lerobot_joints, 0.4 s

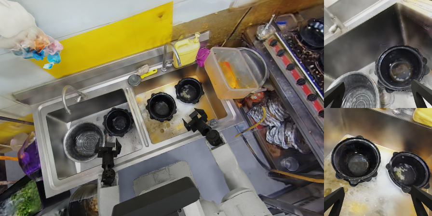R joints 34 -20 -9 131 -5 -36 15, 413 -284 318, 83 18 -52, 30 -94 16, 89. L joints -30 19 -6 -127 -12 29 4, 442 202 301, 91 -13 -40, -30 -87 -39, 90. Camera 213 -40 1312, 28 -10 -95, -35 -94 0
{"right_j1.pos": 34.2, "right_j2.pos": -20.2, "right_j3.pos": -9.0, "right_j4.pos": 130.9, "right_j5.pos": -4.7, "right_j6.pos": -36.1, "right_j7.pos": 15.3, "right_grip.pos": 99, "left_j1.pos": -29.6, "left_j2.pos": 18.8, "left_j3.pos": -6.4, "left_j4.pos": -126.7, "left_j5.pos": -12.3, "left_j6.pos": 28.8, "left_j7.pos": 4.2, "left_grip.pos": 99}

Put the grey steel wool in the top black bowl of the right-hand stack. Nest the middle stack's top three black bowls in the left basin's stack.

{"right_j1.pos": 39.5, "right_j2.pos": -41.2, "right_j3.pos": -19.1, "right_j4.pos": 133.4, "right_j5.pos": -6.3, "right_j6.pos": -38.2, "right_j7.pos": 32.7, "right_grip.pos": 99, "left_j1.pos": -20.8, "left_j2.pos": 33.0, "left_j3.pos": -17.4, "left_j4.pos": -127.4, "left_j5.pos": -25.5, "left_j6.pos": 35.4, "left_j7.pos": 13.7, "left_grip.pos": 99}
